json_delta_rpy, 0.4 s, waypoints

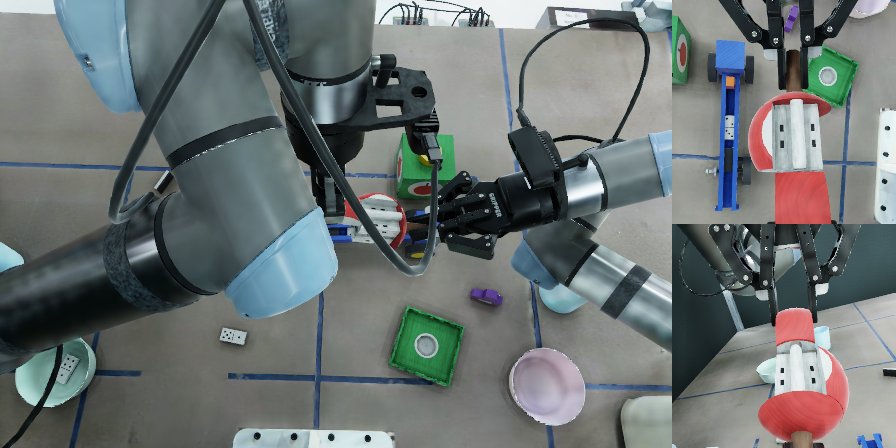R 396 -135 255, -19 93 -31, 96 10 -27, 16. L 398 -14 326, -17 -1 -98, -98 -9 18, 34. Camera 195 -22 807, 35 0 -94, 2 -100 1

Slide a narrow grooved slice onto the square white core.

{"right": {"position": {"x": 0.1, "y": 0.0, "z": 0.0}, "rotation": {"roll": 0.0, "pitch": 0.0, "yaw": 0.1}, "grip": 0.00}, "left": {"position": {"x": -1.1, "y": -3.2, "z": -1.3}, "rotation": {"roll": 0.0, "pitch": 0.5, "yaw": 0.0}, "grip": 0.00}}
